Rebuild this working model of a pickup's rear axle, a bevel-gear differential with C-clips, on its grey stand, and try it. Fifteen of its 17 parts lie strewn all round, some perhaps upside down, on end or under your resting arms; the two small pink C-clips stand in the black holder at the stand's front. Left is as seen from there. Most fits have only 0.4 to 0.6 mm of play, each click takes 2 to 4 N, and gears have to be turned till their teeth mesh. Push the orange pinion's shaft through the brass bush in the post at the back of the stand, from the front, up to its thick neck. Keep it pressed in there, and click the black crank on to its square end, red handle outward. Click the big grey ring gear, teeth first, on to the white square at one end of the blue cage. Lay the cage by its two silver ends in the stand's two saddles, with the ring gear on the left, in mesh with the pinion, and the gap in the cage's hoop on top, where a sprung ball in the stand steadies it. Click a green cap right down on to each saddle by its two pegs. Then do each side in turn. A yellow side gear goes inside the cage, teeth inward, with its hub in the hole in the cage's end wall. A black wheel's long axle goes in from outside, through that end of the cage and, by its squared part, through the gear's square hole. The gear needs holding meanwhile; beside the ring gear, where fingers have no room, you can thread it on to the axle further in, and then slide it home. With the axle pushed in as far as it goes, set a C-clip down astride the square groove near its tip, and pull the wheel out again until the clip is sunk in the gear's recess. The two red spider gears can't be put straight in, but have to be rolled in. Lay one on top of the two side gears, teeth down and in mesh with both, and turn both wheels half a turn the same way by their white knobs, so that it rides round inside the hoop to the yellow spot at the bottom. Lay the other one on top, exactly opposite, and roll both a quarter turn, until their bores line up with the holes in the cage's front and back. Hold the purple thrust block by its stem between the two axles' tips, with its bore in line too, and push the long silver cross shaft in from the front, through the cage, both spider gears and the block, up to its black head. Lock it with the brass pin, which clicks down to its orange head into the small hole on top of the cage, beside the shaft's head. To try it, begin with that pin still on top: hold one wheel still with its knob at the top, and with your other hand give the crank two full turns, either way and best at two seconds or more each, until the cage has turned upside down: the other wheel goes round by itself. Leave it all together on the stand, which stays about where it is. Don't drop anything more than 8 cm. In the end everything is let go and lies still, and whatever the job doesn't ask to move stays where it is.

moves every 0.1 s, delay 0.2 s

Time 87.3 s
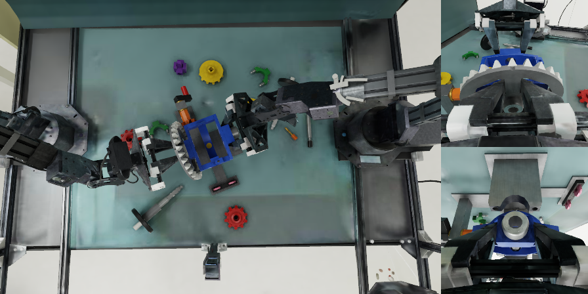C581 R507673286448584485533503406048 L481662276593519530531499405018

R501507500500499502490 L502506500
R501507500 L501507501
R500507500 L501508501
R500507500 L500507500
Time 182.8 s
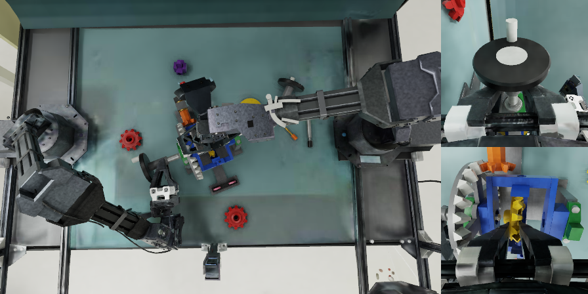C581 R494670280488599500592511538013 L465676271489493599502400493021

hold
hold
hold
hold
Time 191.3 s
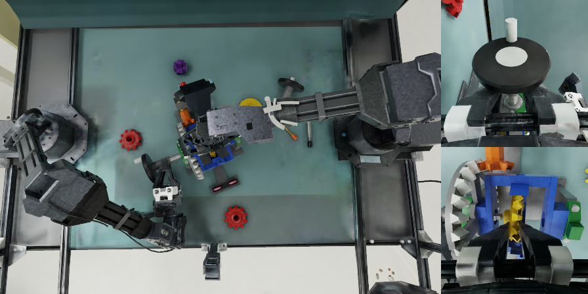C581 R494671280489599501592510538013 L466676271488491599502400491021

R499498500 L504499504
L504499504
L504499504
L504499504
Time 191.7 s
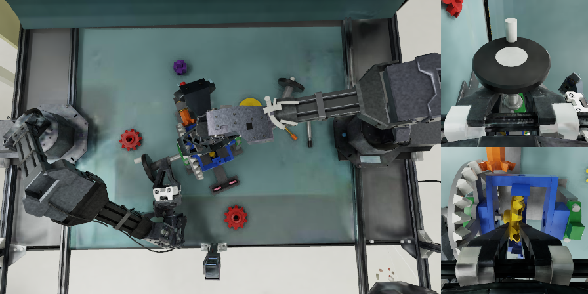C581 R494671280488599501592511538013 L466676271489491599502400491021

L503498505
L503497506
L505497507
L508497508
L508497508
L508497508
L507497507
L507497507
L507497507
L507497507
L507497508
L507497507
L505498507
L503498506499501499500
L501498506499502499500
L499498505
L499498504
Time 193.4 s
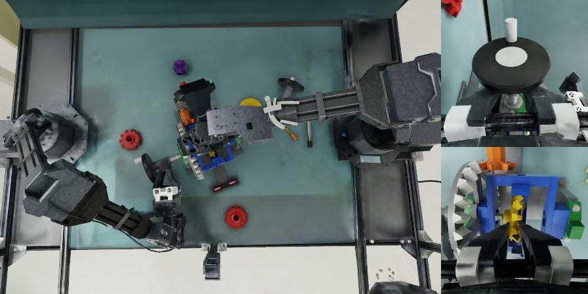C581 R494671280488599501592511538013 L466676271490491599502400491021

L499497504
L500498504
L500498504
L500498504
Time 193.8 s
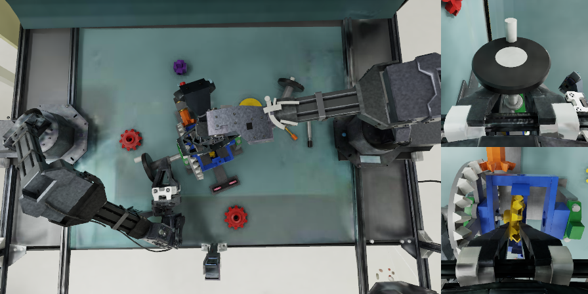C581 R494671280488599501592511538013 L466676271492491599501400492021

L500498504
L500498504
L500498504
L500498503
L500498503
L500499503
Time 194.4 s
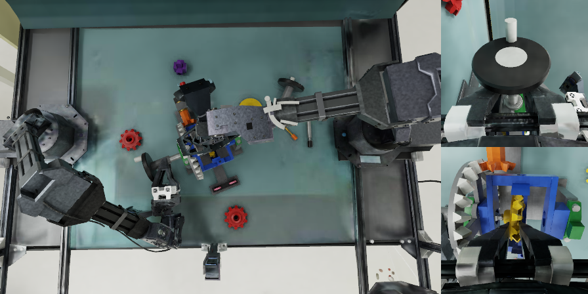C581 R494671280488599501592511538013 L466676272492493599501400493021

L500499503
L500499503
L500499502
L500499502
L500499502
hold
L500499502
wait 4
L501500501498500499500
L502501501496500499500
L504501501495501498500
L505501501496501498500
L506501502501501500500
L507500502504501501500
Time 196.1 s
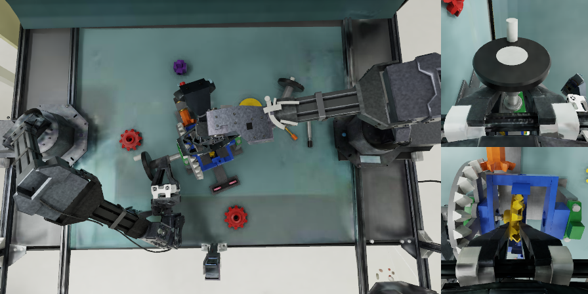C581 R494671280488599501592511538013 L466676272491496600501400496021

L509500502505501501500
L510501503505501500500
L511502503503501499500
L510502503501501499500
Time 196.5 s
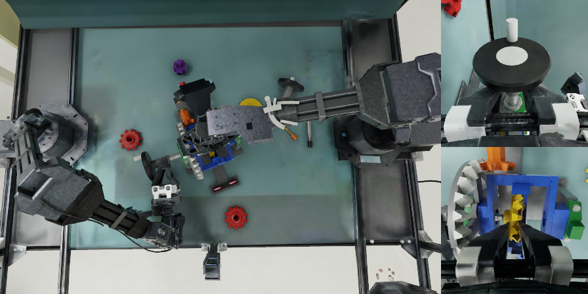C581 R494671280488599501592511538013 L467675272491493599503400494021

L508502502
L506502501
L506503501
L506503501
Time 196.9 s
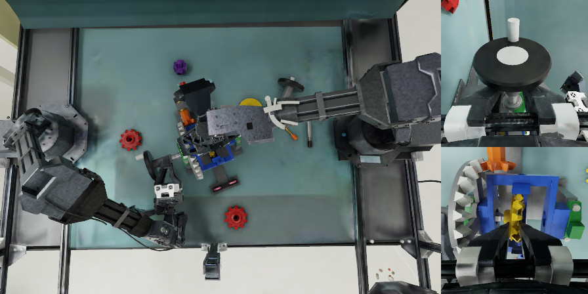C581 R494670280488599501592511538013 L468675273490493599502400494021

L506502501
L506502501
L506503501
L506503501
L506502501
L507504500
L507506499
L509505500
L510505500
L509504499
L507504499
L505504498
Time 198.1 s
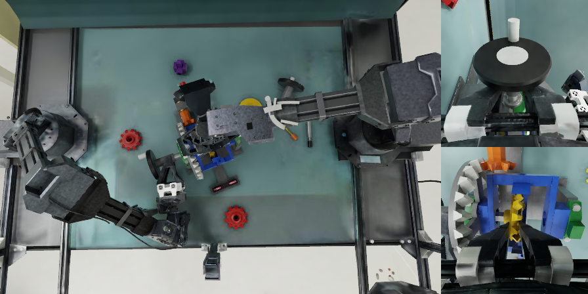C581 R494670280488599501592511538013 L470676273489493599502400494021

L504504498
L504504498
L503504498
L502503498
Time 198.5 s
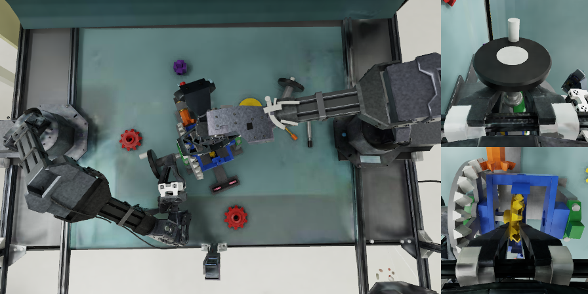C581 R494670280488599501592510538013 L470676273490493599501400493021

L502503498
L502502498
L502503498
L502503498
L502503498
L504503499
L506503499
L509503500
L510503501
L510503502
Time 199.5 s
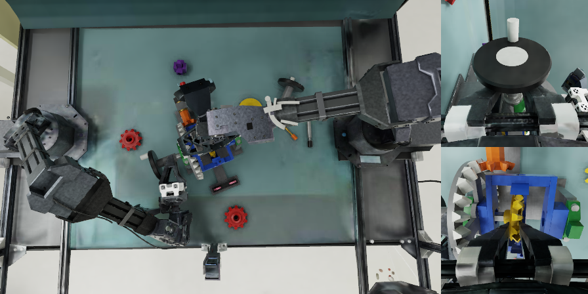C581 R494670281488599501592510538013 L471676273489492599502400493021

L511503502
L509502502
L508502502
R499500498 L507502501500503499500
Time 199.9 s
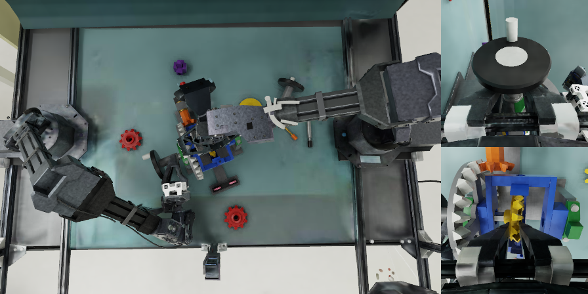C581 R494670281489599501592510538013 L472676274489492599502400492021

L506502500
L505502500
L505502500
L504502500
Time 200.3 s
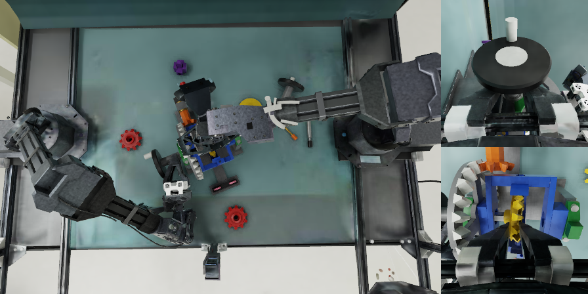C581 R494670281488599501592510538013 L473676274490492599502400492021

R499500498 L503502499
R499501498 L503502499
L503502498
L503502498
L503502499
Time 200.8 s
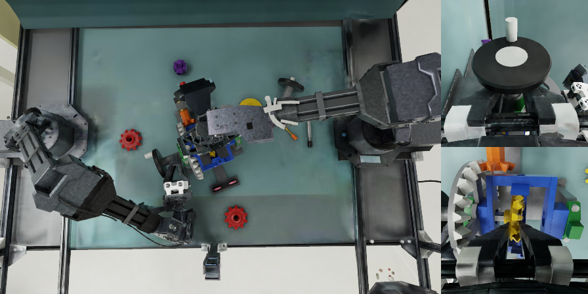C581 R494670280488599501592511538013 L473676274490492599502400492021

L503502498
L503502499
L503502498
R501499500 L503502498
R501499502 L503502499
R500499501501500500514 L502503499
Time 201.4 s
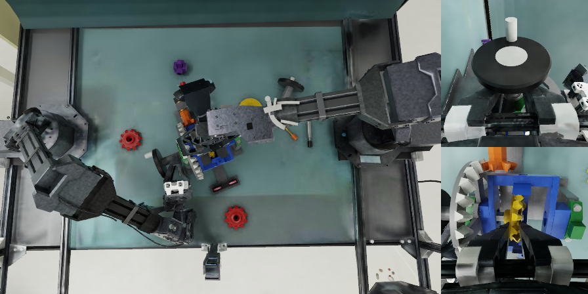C581 R494670280488599501592511538013 L473676274490492599502400492021

R500499501501500500508 L503502499
R499499501501500501506 L503502499
L503502499
L503502498
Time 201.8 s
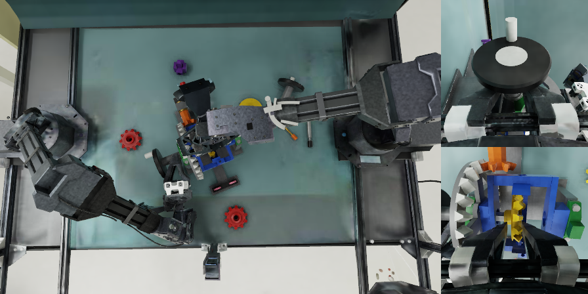C581 R494670280488599501592511538021 L473676274490492599502400492021

L502503498
L502503498
L502503499
L503502499
L503502498
L502503498
L502503499
L502503499
L503502499
L502503499
R501489499 L502502499
R502477499499500501500 L502503498
R502477500497499508495 L502503499
R501482500494499514495 L503502499
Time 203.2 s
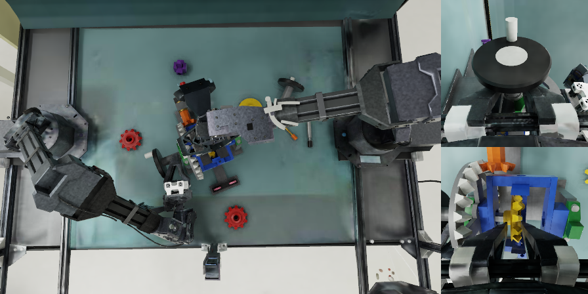C581 R495668280487599501592511538021 L474676274490492599502400492021

R503493503492499518491 L503502498
R504499506491499520493 L502503499
R505502508491500521493 L502503498
R505502508491500521500 L502502498
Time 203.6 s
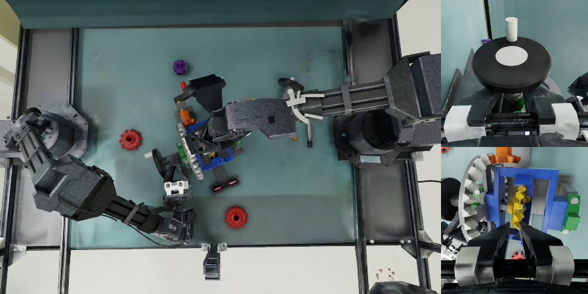C581 R496664279469595493587531538011 L474676274490492599502400492021

R504504506492500519500 L503502499
R503506507492501518500 L503502499
R501513506494501512495 L502502498
R499517506496502506495 L502502498
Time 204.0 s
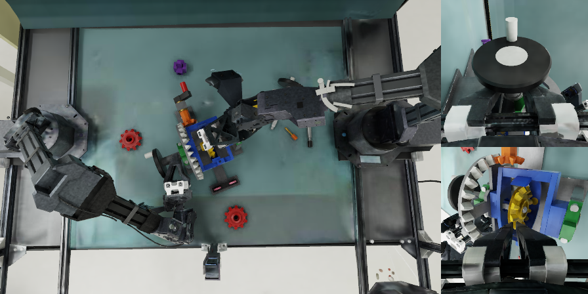C581 R498665280448584483576554536005 L474676274490492599502400492021

R499518505498502502500 L502503498
R497517503 L503502499
R495517503 L502502498
R495517503 L502503498
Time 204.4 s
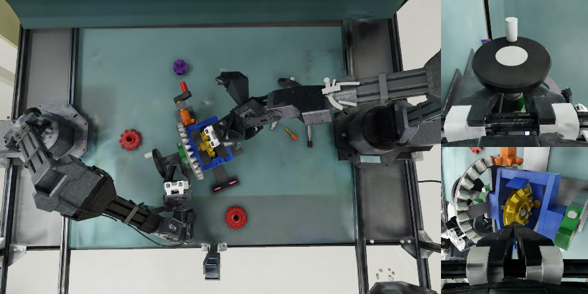C581 R498668281442579481572561533000 L474676274490492599502400492021

R493514502 L503502499
R491510500 L502502499
R490507500 L503502499
R490505500 L502502499
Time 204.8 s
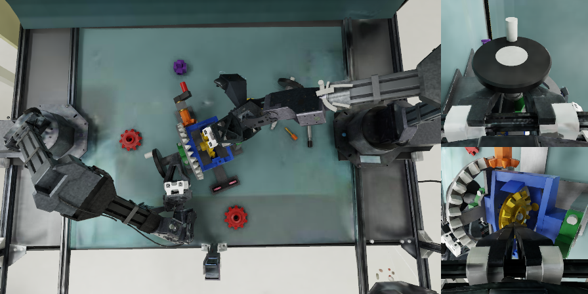C581 R496671281443580482573560532000 L474676274490492599502400492021

R493504500 L502502498
R494504499 L503502499
R495504500 L503502499
R495505500 L502502498
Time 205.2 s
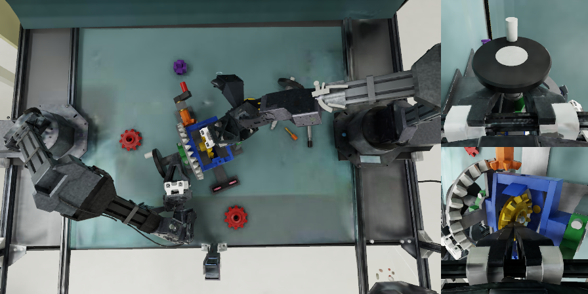C581 R495671281443580482573560532000 L474676274490492599502400492021

R496505500 L503502499
R497503500 L503502499
R498501500 L502502498
L502503498
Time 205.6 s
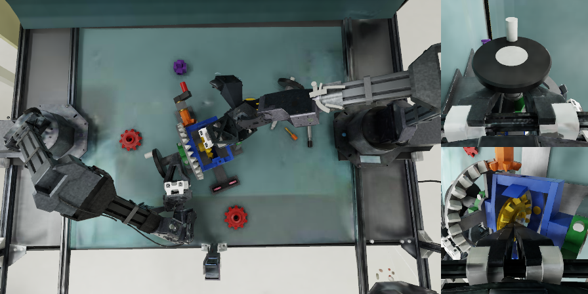C581 R495672281443580482574560532000 L474676274490492599502400492021

L502502499
L503502499
L503502499
R499500500 L503502498497502499500
R498500499 L502503498494502497500
R497500499 L502503498491501496500
R497501499 L502502499490501496500
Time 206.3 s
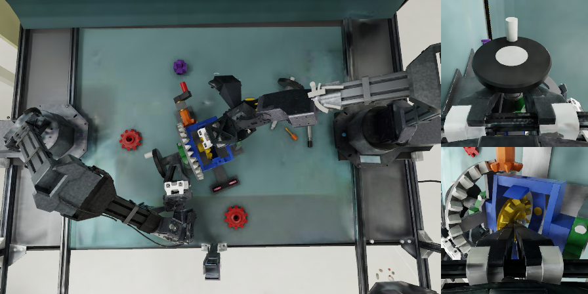C581 R494672281443580482573560532000 L474676274490494599501400494021

R498500499 L502502499494502498500
R498500498 L502502499498502499500
R497499499 L502502498501502500500
R498501499 L502502499502502501500
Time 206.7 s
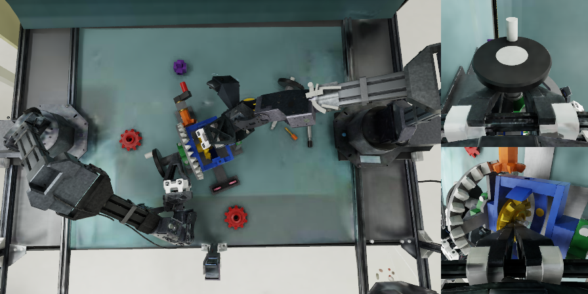C581 R493672280443580482573560533000 L474676274489499599499400499021

L502501498
L502502498
L502501498
L503502499
